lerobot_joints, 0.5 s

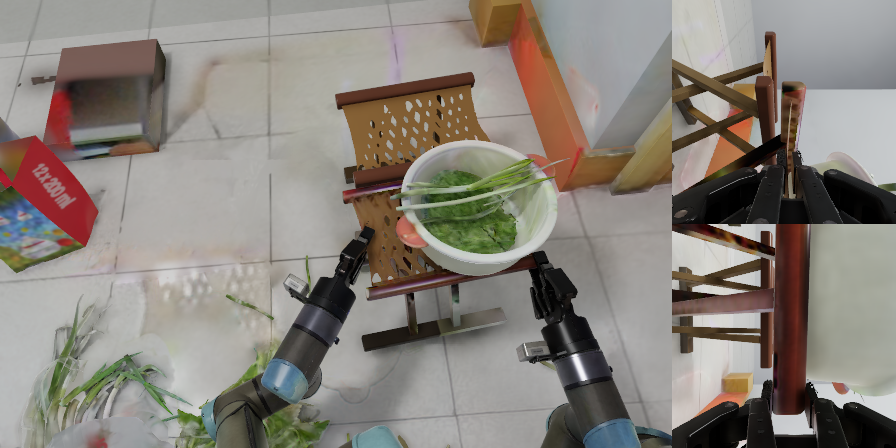R joints -49 -88 -158 66 43 90, 466 -272 350, 100 -10 2, -2 0 100, 30. L joints -78 -115 -120 56 33 91, 611 -1 347, 71 -71 2, -3 0 100, 8. Camera 204 146 1213, 46 -10 -88, -29 -96 -4
{"right_j1.pos": -48.8, "right_j2.pos": -87.8, "right_j3.pos": -157.5, "right_j4.pos": 66.3, "right_j5.pos": 43.5, "right_j6.pos": 90.0, "right_grip.pos": 35, "left_j1.pos": -78.3, "left_j2.pos": -115.2, "left_j3.pos": -119.9, "left_j4.pos": 56.2, "left_j5.pos": 33.4, "left_j6.pos": 90.8, "left_grip.pos": 9}

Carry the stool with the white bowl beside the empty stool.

{"right_j1.pos": -50.5, "right_j2.pos": -92.2, "right_j3.pos": -158.1, "right_j4.pos": 71.4, "right_j5.pos": 44.5, "right_j6.pos": 90.1, "right_grip.pos": 0, "left_j1.pos": -79.6, "left_j2.pos": -117.8, "left_j3.pos": -118.9, "left_j4.pos": 57.5, "left_j5.pos": 33.5, "left_j6.pos": 90.8, "left_grip.pos": 0}
